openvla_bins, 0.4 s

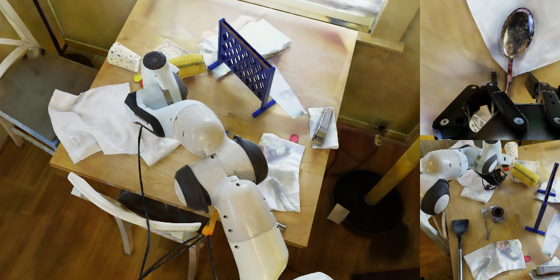R -182 -116 1568, -7 33 94, -97 20 -14, 42. Camera 1367, 0 -45 -89

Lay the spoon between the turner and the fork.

128 128 128 129 128 128 126
